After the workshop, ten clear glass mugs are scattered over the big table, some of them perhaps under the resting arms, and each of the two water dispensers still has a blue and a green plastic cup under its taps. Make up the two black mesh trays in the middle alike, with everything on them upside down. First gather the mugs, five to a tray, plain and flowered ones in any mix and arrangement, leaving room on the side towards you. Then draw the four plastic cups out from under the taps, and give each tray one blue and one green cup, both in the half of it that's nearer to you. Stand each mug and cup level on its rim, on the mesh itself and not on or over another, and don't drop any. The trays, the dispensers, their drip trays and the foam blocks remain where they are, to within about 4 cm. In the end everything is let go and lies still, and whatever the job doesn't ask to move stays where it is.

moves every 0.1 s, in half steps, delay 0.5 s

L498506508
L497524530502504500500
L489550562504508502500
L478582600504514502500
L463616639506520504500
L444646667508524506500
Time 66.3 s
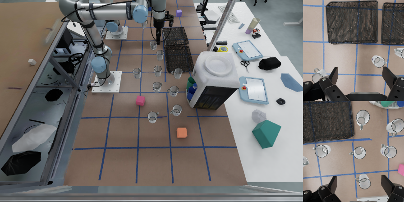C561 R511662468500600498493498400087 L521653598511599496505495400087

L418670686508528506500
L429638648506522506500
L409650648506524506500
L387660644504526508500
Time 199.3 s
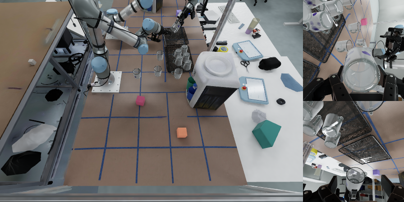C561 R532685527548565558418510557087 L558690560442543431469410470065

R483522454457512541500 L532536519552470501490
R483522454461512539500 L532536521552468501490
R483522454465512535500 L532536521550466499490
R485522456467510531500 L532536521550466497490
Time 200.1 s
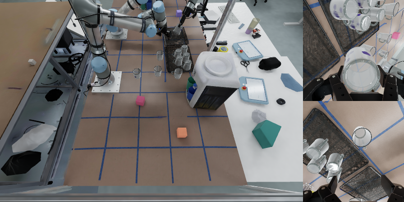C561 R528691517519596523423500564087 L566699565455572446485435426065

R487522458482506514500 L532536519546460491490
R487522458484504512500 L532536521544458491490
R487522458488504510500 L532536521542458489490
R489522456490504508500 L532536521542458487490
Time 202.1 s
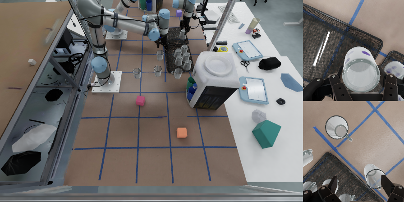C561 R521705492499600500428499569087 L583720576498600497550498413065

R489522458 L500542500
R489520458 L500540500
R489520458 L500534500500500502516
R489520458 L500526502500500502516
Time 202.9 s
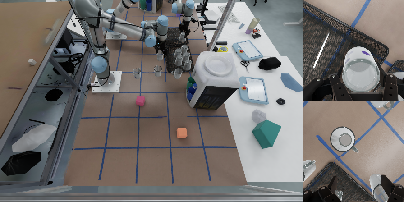C561 R518710482499600500428500569087 L584729576501600500554500416065

R489522460 L498508502
R489520462 L500506500
R491516468
R491514470
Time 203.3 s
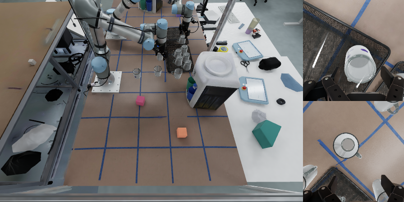C561 R517713477499600500428499569087 L584731576501600500554500416081

R493512474
R493512474
R493512476 L500496500
R494510478 L500496500
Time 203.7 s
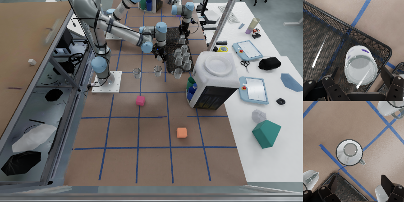C561 R516716472499600500428499569087 L584732576500600500554500416081

R496510480 L500496500
R496508482 L500496500
R496508484 L500496500
R496506486
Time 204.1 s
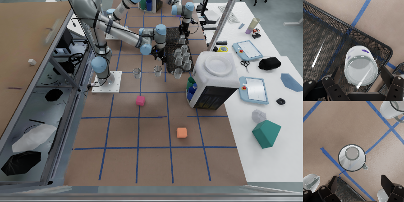C561 R515718469499600500428499569087 L584733576500600500554500416081

R496506488
R496506488
R498504490
R498504490
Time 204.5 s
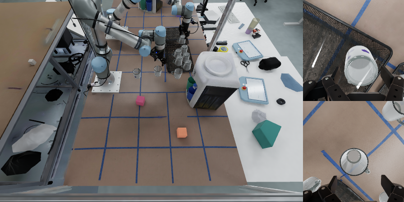C561 R514719466499600500428499569087 L584733576500600500554500416081

R498504490
R498504492
R498504492
R498502492
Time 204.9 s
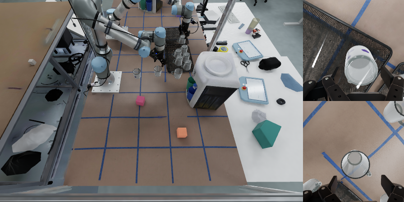C561 R514720465499600500428499569087 L584732576500600500554500416081

R498502492
R498502492
R498502492
R498502492
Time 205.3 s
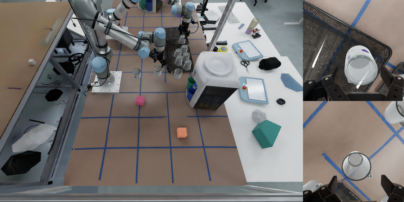C561 R514720464499600500428499569087 L584732576501600500554500416081

R498502492
R498502494
R498502496
hold
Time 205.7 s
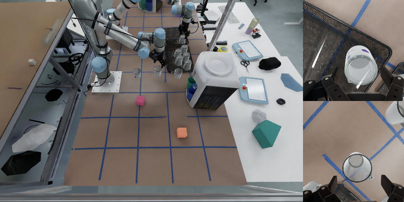C561 R513721463499600500428499569087 L584732576501600500554500416081

hold
hold
hold
hold
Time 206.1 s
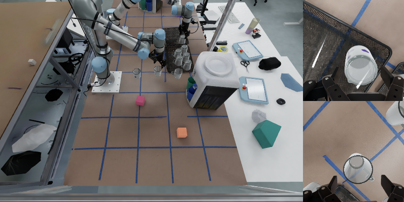C561 R513721462499600500428499569087 L584732576501600500554500416081

hold
R500508498 L500488500
R498516498 L500478500
R498524498 L500466500
R496530498 L500456500
R496534498 L500448500
R496534498 L500446500
R498536498 L498444500496498500500
R498536500 L498444500494496502500
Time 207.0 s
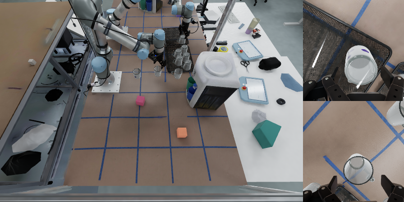C561 R513722461500600500428500569087 L584732576500600500554500416081

R500536500 L496446500488490504506
R500536500 L494446502484484506506
R500536500 L490446502478478508506
R500534500 L488446502474474511506
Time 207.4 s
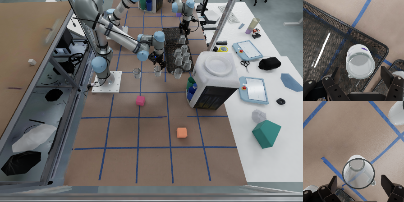C561 R513725461500600500428500569087 L584727576500600500554500416081

R500532500 L486446502470468515500
R500530500 L486446504466466517500
R500524500 L486452504468468517500
R498520500 L488458504472470517500
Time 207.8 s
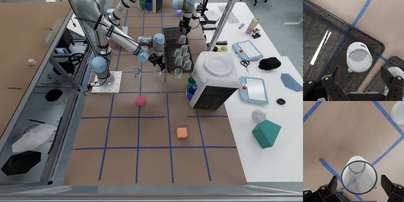C561 R513729461500600500428500569087 L583721576499600496557498418084

R498518500 L486458502470468519500
R498518500 L484456502468466523500
R500516500500500500460 L482452502465462527500
R500514500500500500460 L482450504461460531500
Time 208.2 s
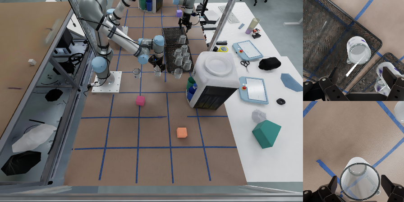C561 R513733461500600500428500569087 L581715576494599484567492426087

R500510500500500500460 L480448504461458535500
R500506500 L480450504461458537500
R500498500500500500460 L480452504461460541500
R498492500500500500460 L480454504461460543500
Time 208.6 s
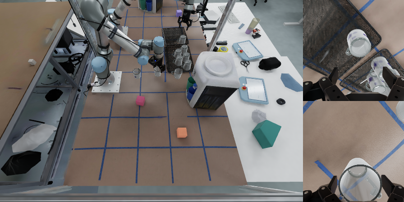C561 R512735461500600500428500569087 L580711577489595471577489437087

R498482500500500500460 L480454504461462545500
R498470500500500500460 L480454506463464547500
R500460500 L482454506463464549500
R502454500 L482454506463466549500
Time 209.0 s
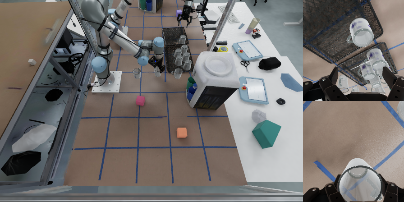C561 R513736461500600500428500569073 L577705577483587454587491452087

R502452500 L482454506465468551500
R502452500 L482454506465470553500
R502450500 L480454506465472555500
R502450500 L480454506465474555500
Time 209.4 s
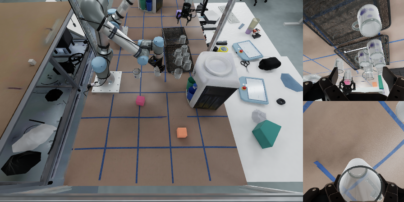C561 R512735461500600500428500569073 L574699577477574437594502467087

R502450500 L482452506465476557500
R502450500 L482452506467478557500
R502450500 L482452506467482559500
R502450500 L482452506467484559500
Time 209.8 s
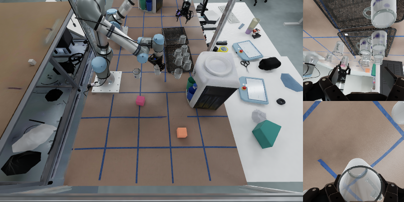C561 R512729461500600500428500569073 L572694578472559424596518478087

R502450500 L482454508467486561500
R502450500 L482454508467488561500
R502450500 L482454508467492563500
R502450500 L482452508469494563500
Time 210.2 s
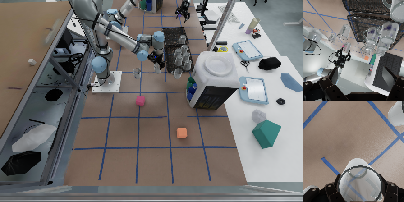C561 R512724461500600500428500569073 L569688578468540414591537484087

R502462500 L488464506477496547500
R502472500 L492474504485496532500
R502482500 L498486504490498518500
R502490500 L500494502494498510500
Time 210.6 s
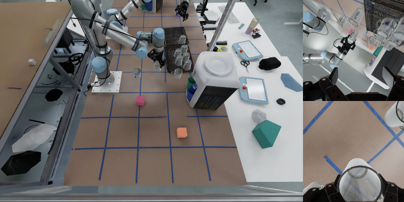C561 R512718461500600500428500569073 L567683579466520408580557482087

R502494500
R502496500
R502496500
hold
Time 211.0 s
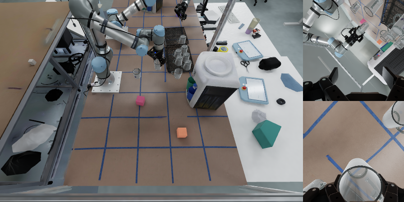C561 R512714461500600500428500569073 L565678580465503406568570477087

hold
R506500504
R522500512502500496490
R547498523506498488490
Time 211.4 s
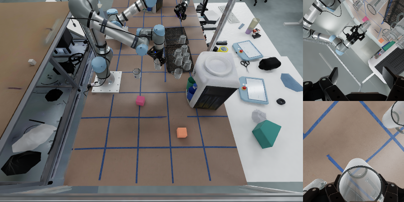C561 R512713461500600500428500569073 L565677580466500406565572476087

R577496540512494480490
R609492558515492472490
R640484577521488464490
R664476596525484455490
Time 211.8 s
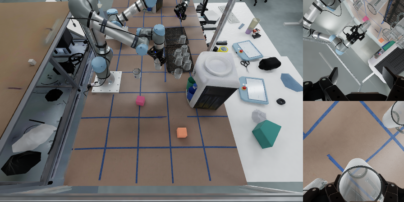C561 R513712461500600500428500569073 L565677580466499406565572476087

R685468616529478447490
R697456636533474441490
R703444654535470435490
R702432670537464431490
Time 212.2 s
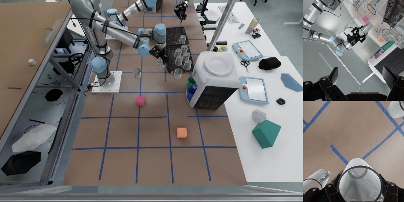C561 R521712465508600504427503568073 L565678580466500406565572476087

R651444635529472445490
R641436643531468443490
R629430655531464439490
R624418675535456431490
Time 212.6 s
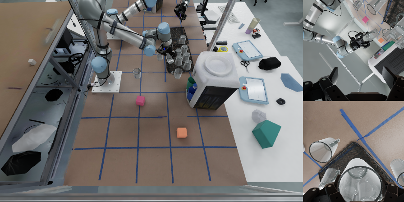C561 R542708478527595517423511563073 L565678580466500406565572476087

R610408694534450425490
R586404702534446421490
R558406703534442421490
R526414697532442421490
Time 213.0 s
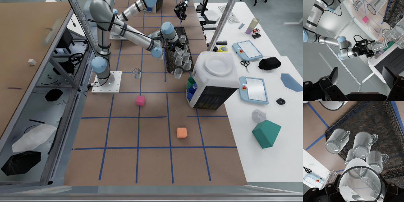C561 R564700496547582534420523555073 L565678580466500406565572476087

R494426688528440423490
R466440677526442425490
R444456663522442428490
R425470648519446432490
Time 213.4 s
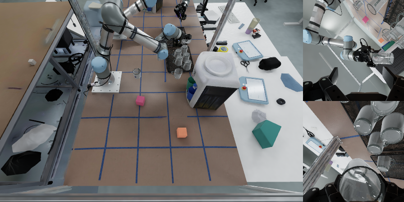C561 R578689518560559555420541544073 L565677580466500406565572476087

R413484630517448436490
R408498612513454442490
R410508594511460450490
R418514576507466458490
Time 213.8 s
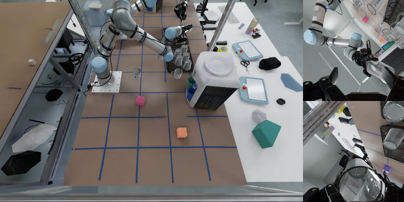C561 R580679540558531575427561531073 L565677580466500406565572476087

R429516558505472466490
R447516541503480476490
R465512527502488484490
R478510516502492490490
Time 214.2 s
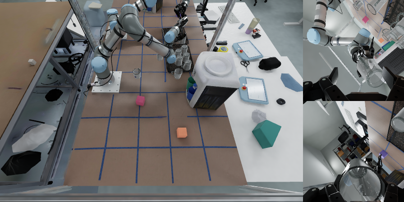C561 R569676558545509589442579521073 L565677580466500406565572476087

R488508508502496496490
R494506504
R496506502
R496506502
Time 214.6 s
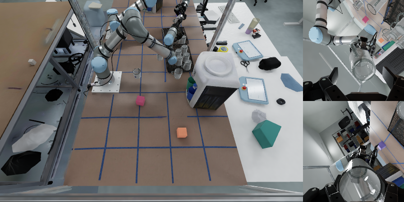C561 R562677564536502593451585518073 L565677580466500406565572476087

R498504502
R498504502
hold
hold
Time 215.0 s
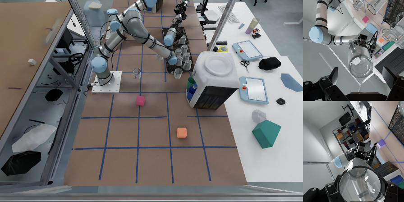C561 R561677566534500594453587517073 L565677580466500406565572476087

hold
hold
R504500510 L498502492
R508500522 L496502482
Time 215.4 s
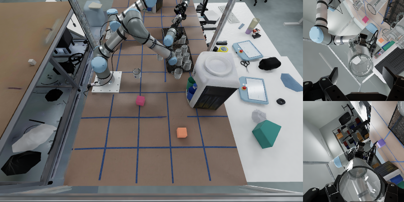C561 R560678566534500594453586517073 L565677580466500406565572476087

R513500532 L493504472
R515498534 L493502470
R513498528 L493500472
R508498522 L494500478
R506498514 L496498486500500500460
R504498508 L498498492500500500460
R502498504 L498498496500500500460
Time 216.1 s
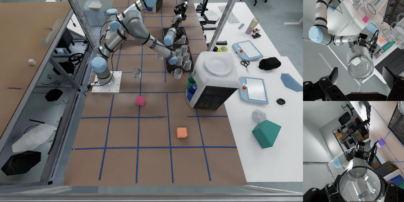C561 R561678568534500594452586517073 L565678578466500406565572476087

hold
L500498498500500498460
L500498498500500498460
R502498500500500498514 L500498498500500500460
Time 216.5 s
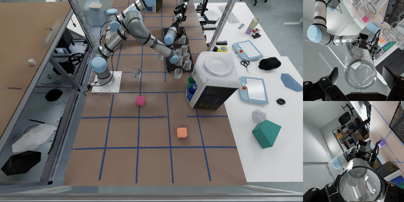C561 R562678571534500594452586517073 L564678575466500406565572476087

R500500500500500500514 L500498498500500500460
R496500488498500500514 L502498510
R491500476498500500514 L506500520502500500490
R487500466498500500514 L511500532
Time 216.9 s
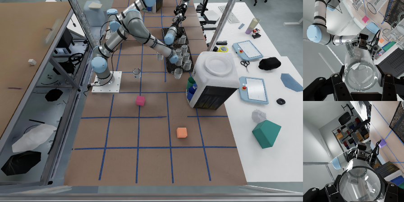C561 R562678571534500594453586517073 L564678575466500406565572476060

R487498456 L515504542504500500490
R485496454 L517506546
R485496452 L517506548
R481502454488500506500 L515512546512500502490
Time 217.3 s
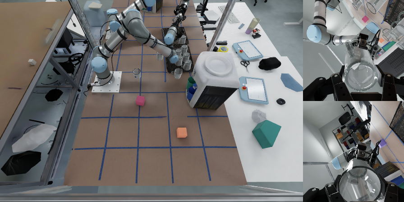C561 R562678571534500594453586517080 L564678575466500406566572476060

R479508454476500513500 L513518546518500504490
R479514458462500519500 L511526544526500503490
R477520462453502525500 L511528542532498505490
R475524467445502527500 L509528540536498505490
